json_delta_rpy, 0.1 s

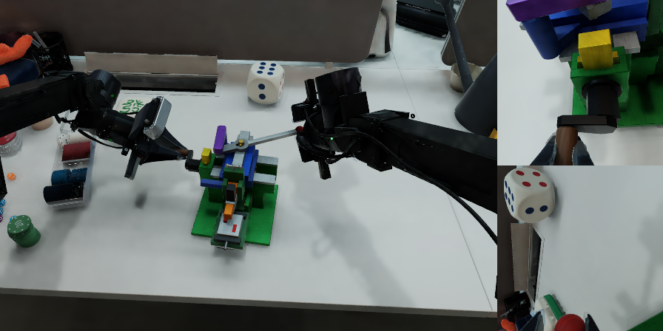R 508 -91 140, 72 31 -61, -56 -24 -79, 29. L 477 132 92, 4 -87 -49, -97 8 -22, 14. Camera -32 -36 616, 68 5 -73, 7 -100 0

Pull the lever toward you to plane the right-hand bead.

{"right": {"position": {"x": -0.1, "y": 0.6, "z": -0.1}}, "left": {"position": {"x": -4.4, "y": 0.6, "z": 4.3}, "rotation": {"roll": 0.1, "pitch": 0.1, "yaw": 0.2}, "grip": 0.00}}
